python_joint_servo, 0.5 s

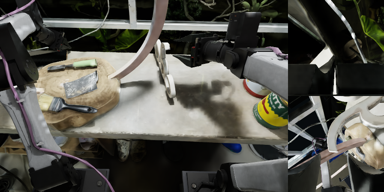R joints 0 87 53 -2 -35 89, 397 -99 187, 66 57 -49, -59 -2 -81, 46. L joints 20 140 116 -36 9 -52, 555 374 35, 52 2 -85, 80 -35 48, 0. Camera -9 0 586, 49 2 -87, 2 -100 -1
right.servo_j([0.008, 1.513, 0.920, -0.037, -0.606, 1.560])
right.gripper.move(0.046)
left.servo_j([0.349, 2.444, 2.026, -0.625, 0.165, -0.905])
left.gripper.move(0.000)

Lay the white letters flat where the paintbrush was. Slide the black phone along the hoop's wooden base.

right.servo_j([0.083, 1.638, 0.975, 0.063, -0.550, 1.615])
left.servo_j([0.344, 2.483, 2.037, -0.632, 0.156, -0.924])
